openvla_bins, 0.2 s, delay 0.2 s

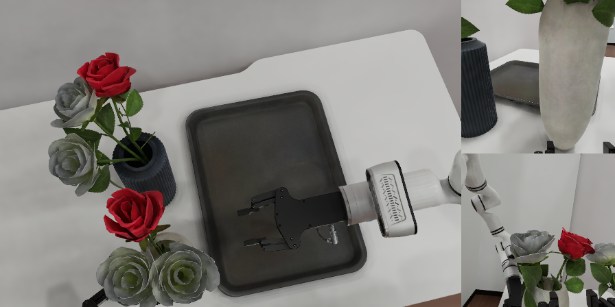R 29 106 759, -97 22 3, -21 -96 21, 38. L -182 271 905, 75 -32 58, 57 76 -31, 60. Camera 1039, 0 -38 -93

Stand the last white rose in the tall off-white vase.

done
